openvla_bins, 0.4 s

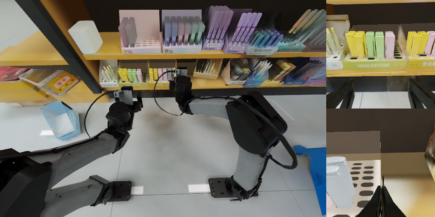R 84 -189 619, -2 -76 65, 100 -2 1, 2. L -158 -76 521, -3 -79 61, 100 -2 3, 70. Camera 468, 0 -55 -84

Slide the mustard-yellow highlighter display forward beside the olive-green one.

128 128 128 129 128 128 41 128 128 128 128 128 128 183
